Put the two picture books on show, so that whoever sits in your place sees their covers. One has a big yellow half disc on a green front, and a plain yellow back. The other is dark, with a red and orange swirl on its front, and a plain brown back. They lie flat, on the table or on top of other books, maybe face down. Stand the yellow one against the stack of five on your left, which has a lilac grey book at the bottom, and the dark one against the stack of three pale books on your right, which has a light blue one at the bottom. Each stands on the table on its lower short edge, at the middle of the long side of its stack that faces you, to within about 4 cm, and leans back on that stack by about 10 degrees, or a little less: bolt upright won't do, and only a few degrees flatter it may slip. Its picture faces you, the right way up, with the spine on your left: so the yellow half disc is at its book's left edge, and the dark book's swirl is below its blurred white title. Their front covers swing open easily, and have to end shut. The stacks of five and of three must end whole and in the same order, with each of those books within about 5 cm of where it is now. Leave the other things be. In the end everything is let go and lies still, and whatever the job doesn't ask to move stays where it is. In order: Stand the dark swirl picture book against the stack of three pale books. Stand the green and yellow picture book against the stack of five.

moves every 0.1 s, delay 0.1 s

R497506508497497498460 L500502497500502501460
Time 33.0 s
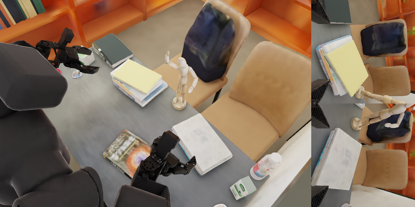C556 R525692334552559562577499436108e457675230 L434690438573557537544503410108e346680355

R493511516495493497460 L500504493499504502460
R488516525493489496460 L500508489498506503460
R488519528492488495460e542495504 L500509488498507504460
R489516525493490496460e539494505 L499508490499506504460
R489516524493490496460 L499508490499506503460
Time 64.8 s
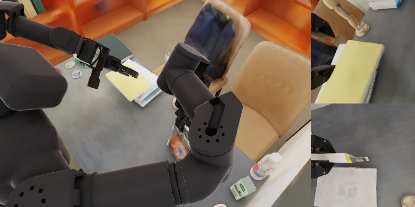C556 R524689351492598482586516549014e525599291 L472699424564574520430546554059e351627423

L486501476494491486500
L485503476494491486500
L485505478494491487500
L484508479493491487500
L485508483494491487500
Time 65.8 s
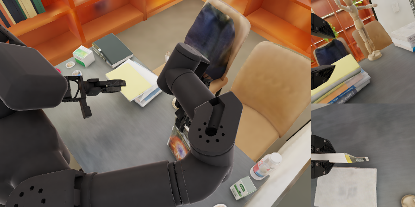C556 R524689351492598482586516549014e525599291 L462699409586536537454586522059e344641415

L486517495494488488500
L488518495494488488500
L489518497494488488500
L488519500495487488500
L489519503496486488500
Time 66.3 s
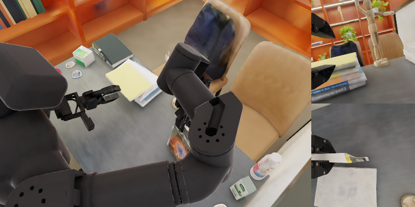C556 R524689351492598482586516549014e525599291 L457707408583517554477597505059e346660402

L489521504496486489500e492530457
L490519504497485490500e494530452
L488520503497483492500
L494516501499482493500
L497513501502482494500
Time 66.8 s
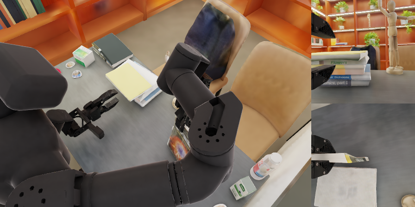C556 R524689351492598482586516549014e525599291 L453714409567504574496600498059e347674383

L506510511501488497500
L511508520500494500500
L512501523501497500500e510505496
L508501513e504503493
L503503510
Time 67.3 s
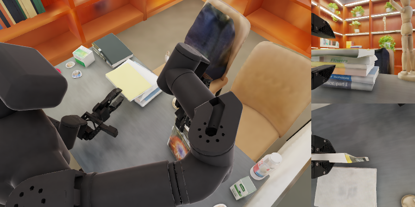C556 R524689351492598482586516549014e525599291 L458717415558500581500600500059e354681373

L505503510
L506501511
L505501509
L503501507
L503501506
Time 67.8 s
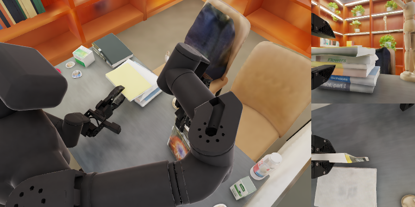C556 R524689351492598482586516549014e525599291 L461717419558501582499600500059e356682373

L503501506e500501495
L503501507e500502494
L500503506
L500502504
L500502502
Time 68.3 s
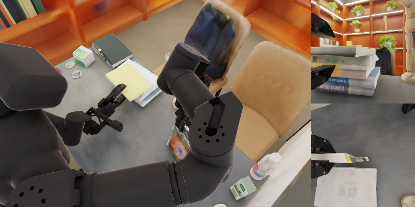C556 R524689351492598482586516549014e525599291 L462718421558501582499600500059e357682373

hold
hold
hold
L499500501500500500460
L499500500500500500460
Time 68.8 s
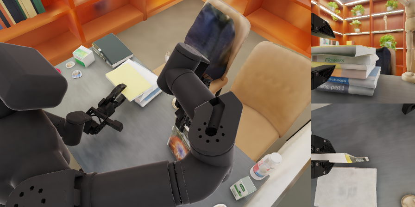C556 R524689351492598482586516549014e525599291 L462718422558501582499600500049e357682373

L499500500500500500460
L499500500500500500469
L499501500500500500481
L499502500499500500482
L499502500499500500482
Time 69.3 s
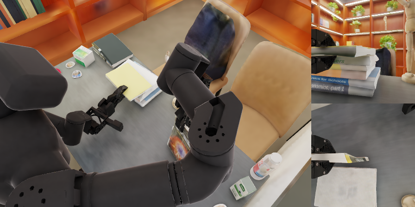C556 R524689351492598482586516549014e525599291 L462717422558500582500600500019e357682373

L499502500500500500482
hold
hold
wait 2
L498489497498500500490
L497476495
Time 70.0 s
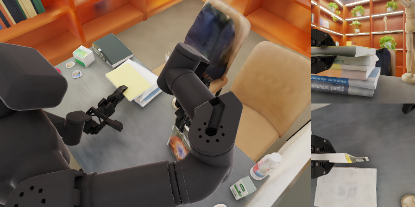C556 R524689351492598482586516549014e525599291 L462717422558502582499600498019e355681374

L500469493493505497490
L504464493488509492490
L504462496487510491490e469480516
L503463497487509492490e471479514
L502462499487508492490
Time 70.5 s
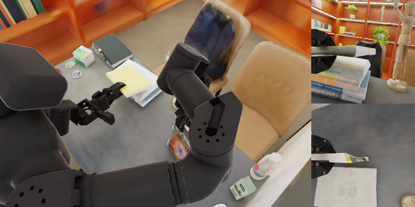C556 R524689351492598482586516549014e525599291 L461706418568517571503596473019e344673381

L503462499487509492490
L503461499488509492490
L502461500488508492490
L502463499488508492490
L501464500488509492490
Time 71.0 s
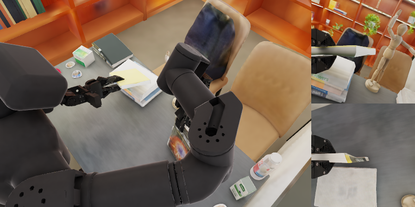C556 R524689351492598482586516549014e525599291 L462693414581528552506583445018e331659389

L500467500488509492490
L499468501489509492490
L498472499489510493490
L497475499489510493490
L495481500489509494490e485489483
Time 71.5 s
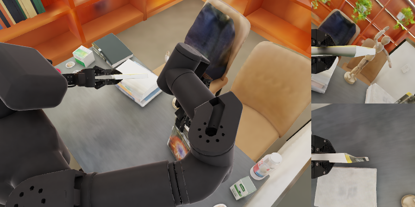C556 R524689351492598482586516549014e525599291 L461683411592530526501564423019e321644390

L495483500489509494490
L494486500489510494490
L493489499489511494490
L492493499489511495490
L492495498488511495490
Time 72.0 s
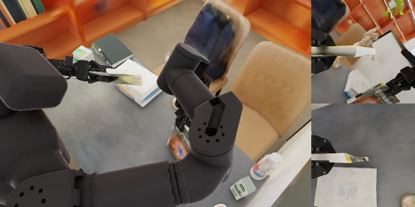C556 R524689351492598482586516549014e525599291 L458679408596527502489545411019e317641385

L492498499489511496490
L492501500489512496490
L492505500489513497490
L492509502489513498490
L492513504490513499490e517511518
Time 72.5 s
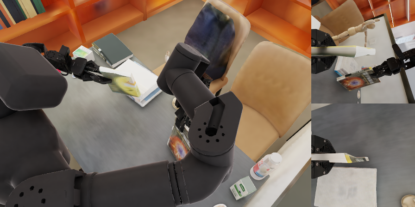C556 R524689351492598482586516549014e525599291 L452682406594520474469523408019e320642391

L491517506490514500490e520516517
L495519513490514502490
L498521520492513504490
L503519527494511506490
L507516530496508506490
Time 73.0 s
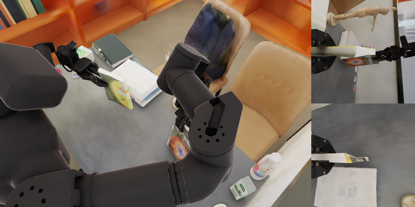C556 R524689351492598482586516549014e525599291 L447695410582518446445501416019e331649400

L509511528498507505490
L509508523498505504490
L509505520499504503490
L507504516500503503490
L507503513501502502490
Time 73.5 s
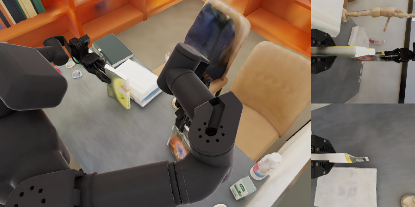C556 R524689351492598482586516549014e525599291 L448702421573522436437489423019e345657405

L505502510501502501490
L505502508500502501490
L505501507
L505500506501501501490
L504500506
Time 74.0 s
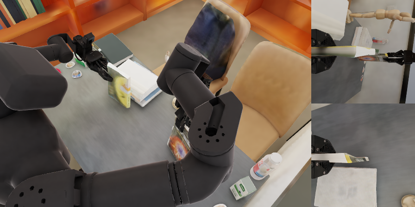C556 R524689351492598482586516549014e525599291 L449705425570525433435485426019e351659408

L504500506500501501490
L504501505
L504499504
L503497502
L503497501
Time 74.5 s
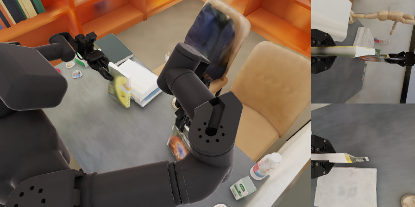C556 R524689351492598482586516549014e525599291 L449706427569525433435483426019e354659408

L503497501
L503497501
L503497501
L502498500
hold
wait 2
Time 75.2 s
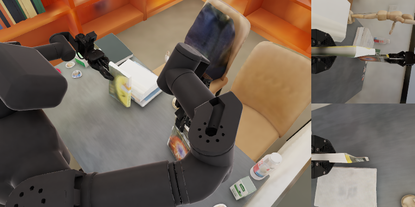C556 R524689351492598482586516549014e525599291 L450705427569525433434484426019e353658409

L504494495502502504490
L508489489504503507490
L511481484506504511490
L512478479508505514490
L511478481510506513490
L509481484511505513490
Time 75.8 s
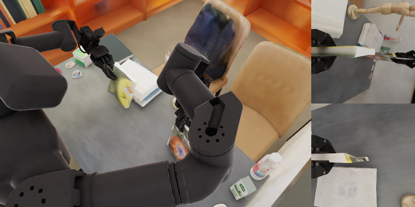C556 R524689351492598482586516549014e525599291 L455698420559544433434479428019e350650414

L507486488512503513490
L505488490513503512490
L503493492514503511490
L502495493514503510490
L499499493514502510490
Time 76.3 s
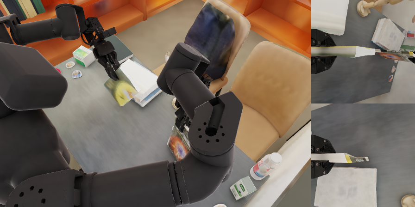C556 R524689351492598482586516549014e525599291 L457693415543570443435480426019e352642419

L497503492514502510490
L495507491515502510490
L494509490514501510490
L493511490513501508490
L494512492511501507490
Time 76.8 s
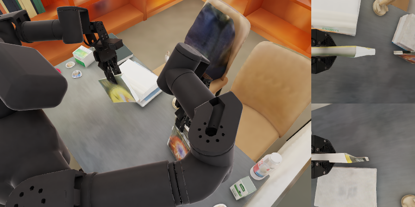C556 R524689351492598482586516549014e525599291 L455697411526590466437489423019e359640423

L494511494509500506490
L497505496505500503490
L497504497504501502490
L497506499505500503490
L497506497505500503490
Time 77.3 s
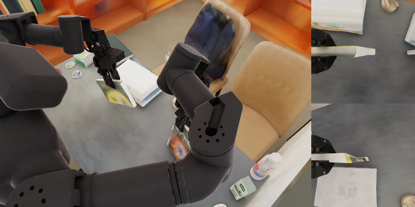C556 R524689351492598482586516549014e525599291 L453700410520595476438493422019e362640424

L497505498504500503490
L497505498504500503490
L497505498505500503490
L497504498504500502490
L499502499
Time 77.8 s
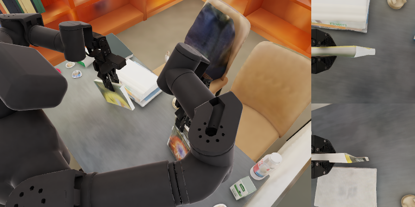C556 R524689351492598482586516549014e525599291 L451703408515597483438496422019e366639425

hold
L500500502
L500501502
L500501502
hold
hold
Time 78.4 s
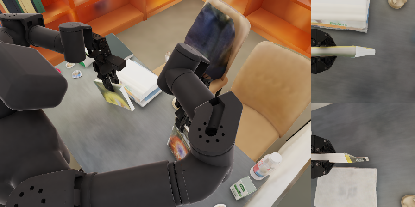C556 R524689351492598482586516549014e525599291 L451703408515598484438497422019e367639425

hold
R501500501 L501502500
R503501501 L502504499
R504502502 L503505497
R504502502 L503505497
R503501501e498493504 L504503496
R502501500e497492504 L504503496
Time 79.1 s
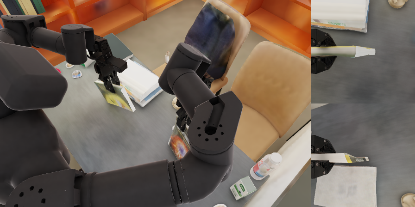C556 R525690351491598482586517549014e525599291 L452705407514598484438497421019e368641424

R504499502 L505502496499500499490
R500500500 L500500500500500500490
R500500500 L500500500
hold
hold
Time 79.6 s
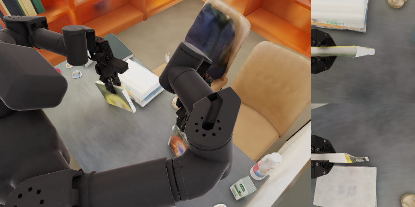C556 R525690351492598482586516549014e524597292 L453706407514598485438497421019e369641424

hold
hold
R502500501 L502500498499500499490
R502500501 L504501497
R502499501 L505501496499500499490
R502499501 L505502495499500499490
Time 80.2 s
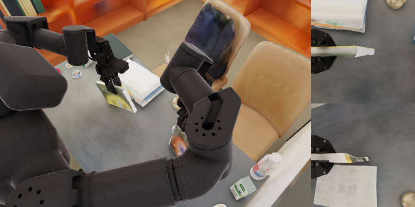C556 R526690352492598482586516549014e524597292 L454706406516597484439497421019e370642424

R502500501 L505502494498500498490
R502500501e498493503 L504502494
Re497492503 L504503494
R503499501 L504503494499501499490
R503500501 L503503495
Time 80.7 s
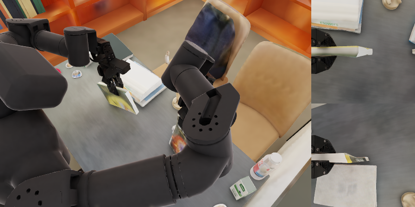C556 R527690352492598482586516549014e523595293 L457706404518597483439497421019e371644423

L503503495498501499490
R501500501 L504503494
R502500501 L504504494498500499490
R502500501 L504504494
R502500501e498494503 L504504494498500499490
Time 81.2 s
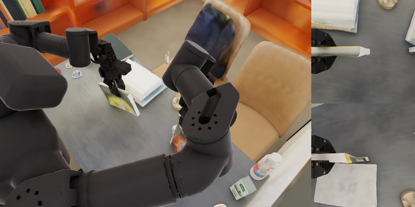C556 R528690352492598482586516549014e523595293 L458707403520596481438497421019e371646423

Re497494504 L504505494
R503499501 L503505494498501499490
R503500501 L503504494498501498490
R502501501 L503504494
L503504494
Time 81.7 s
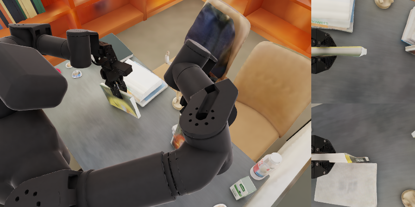C556 R529690353492598482586516549014e523594294 L461708401522595479438497422019e371648421

L503504494499500499490
R501501501 L503505494498500499490
L503505494498500499490
R501501500 L503505494498500499490
R501501500 L503505494
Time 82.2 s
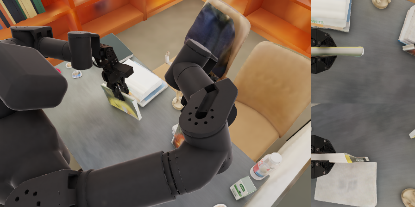C556 R529690353492598482586516549014e523594294 L463710400524594478438497421019e372650420

R501502501 L503505494498500499490
R501501501 L503505494498501498490
R501501501e498496503 L503505494
R502501501e498496503 L503505494498500499490
R503499501 L504505494
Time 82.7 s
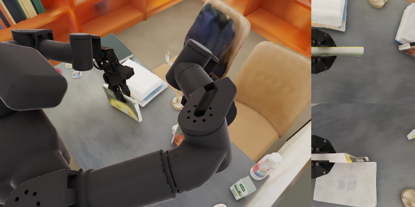C556 R530691354492598482586516549014e522593295 L465712398527593476438497422019e372653419

R503499501 L503504494498500499490
R501500501 L503504494
L503505494498500499490
L503505494498501498490
R501501500 L503505494
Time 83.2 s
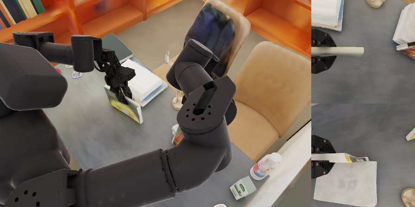C556 R530691354492598482586516549014e522593295 L467713396529592474438497422019e372655417

L503505494498500499490
L503506494
R501501500 L503505494498500498490
R501502500 L503505494
L502505494498500499490
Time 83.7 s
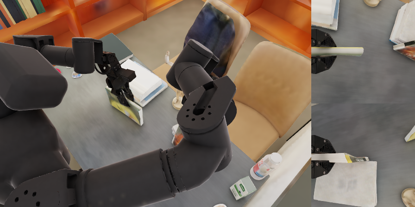C556 R530691354492598482586516549014e522593295 L469715395531591472438497421019e371657416

R500500500 L500500500500500500490
L500500500
hold
hold
hold
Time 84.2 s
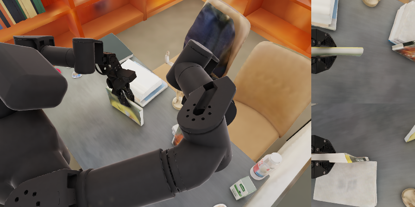C556 R530692354492598482586516549014e522593295 L469715394532591472438497421019e372657416

hold
R500502500 L500500500500500499514
R500505500 L500500500500500499513
R500507500 L499500499499500500511
R500507500
R500504500
R500504500
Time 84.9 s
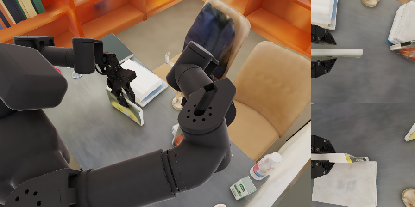C556 R530693354492598482586516549014e522594295 L469715394532590472438497421030e370657416

R500500500 L500500500
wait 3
R500500500500500500540 L496499503
R500500500500500500540 L491499507499500498500
R499501499500500501536 L485500511498500497500
R498502499500500501518 L481500514498499497500
R499494500499500500506 L478500517496499495500
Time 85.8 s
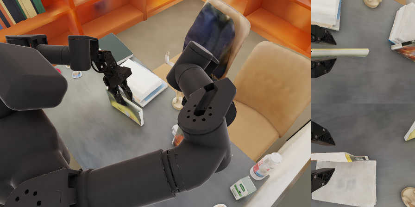C556 R530693354492598483586515549053e522593295 L464714398536588469438498422030e362655415

R500487501 L477500518495499493500
R502474505 L477503519494498493500
R503467507 L479503515494499493500
R504473507 L484504512496499496500
R504473506 L487504510495499494500
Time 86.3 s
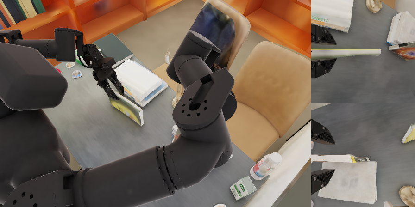C556 R531683356492598482586516549054e520588296 L456714405546580461438498422030e345649412

R503470505 L489503508493499491500
R503468508 L486507510493499492500
R502483504 L488508508491499490500
R501495502 L488509508488499487500
L490511506487498486500e497527478
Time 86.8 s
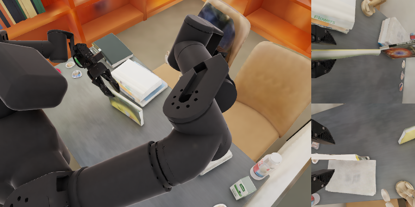C556 R532671358492598482586515549054e518582296 L451714408560563451437499422030e338648407

L493511505488498486500
L496509504488498485500
L497509504487498485500
L500511502488498485500
L502510502490498487500
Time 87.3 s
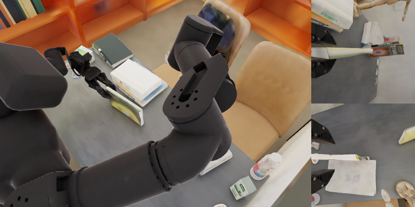C556 R532671358492598482586516549054e518582296 L448718410574531441438499422030e343663397

L502508502492499491500
L503506502494499493500
L503505501495499493500
L503506499495499493500
L503506500495499493500
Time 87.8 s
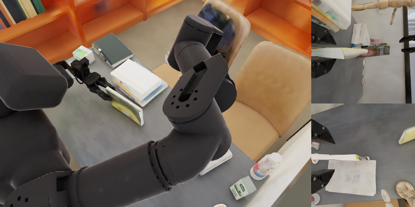C556 R532671358492598482586516549054e518582296 L448722410578510439438499421030e356674392

L503504500495500495500
L504502501498500498500
L503500501
hold
hold
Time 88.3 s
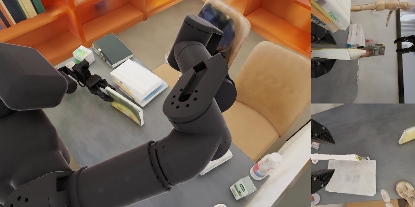C556 R532671358492598482586516549054e518582296 L449723410579504438438499421030e363677391

hold
L501500499500500500469
L501500500500500500469
L500500500500500500480
L500500500500500500482
L500500500500500500482
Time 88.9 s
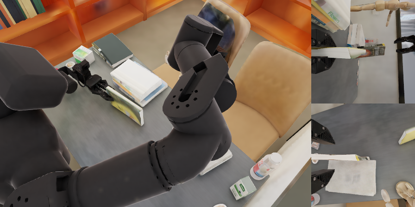C556 R532671358492598482586516549054e518582296 L449723410579504438438499421019e361676392

L500500500500500500482
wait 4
L504491501501500504490
L508482502503500508490
L509468503507502511490
L513459501508503514490
L514455501509503515490
L513457501510503515490
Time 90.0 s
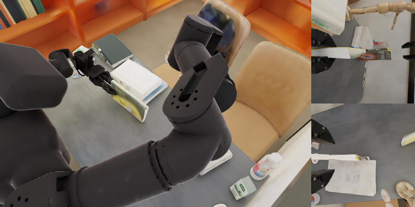C556 R532671358492598482586516549054e518582296 L455709412574529440440492421019e347662401

L512460500509504515490
L512460501509504514490
L511463501510504513490
L509467500510504513490e514481520
L507472500510504513490e520487518
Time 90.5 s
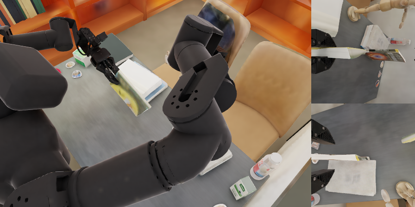C556 R532671358492598482586516549054e518582296 L459696413560556443439486422019e345647413

L507474501511505513490
L505478502511505513490
L506480501511505513490
L504485501511505513490
L503488501511505512490
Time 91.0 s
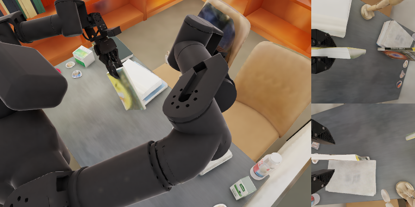C556 R532671358492598482586516549054e518582296 L459688414536580452438482423019e358641422

L501494503511505512490
L500498504512506513490
L500503506512505513490
L500506508512505513490
L498509510512505512490
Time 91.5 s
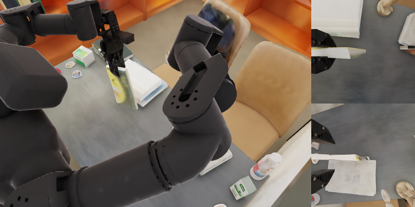C556 R532671358492598482586516549054e518582296 L459689417508595471436483425019e374633428

L499509510510504510490e521477506
L499507508508502508490e517478505
L499503509507502506490
L499504507505502504490
L499504505504501504490
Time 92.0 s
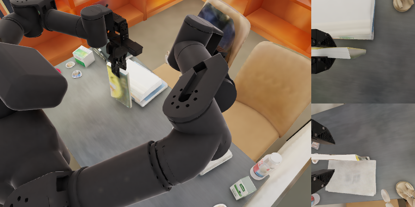C556 R532671358492598482586516549054e518582296 L457693421494599484434484426019e384626430

L500503504504501504490e510485502
L500502504504502503490e510482502
L500500507504501503490
L500501505503501503490
L501500502
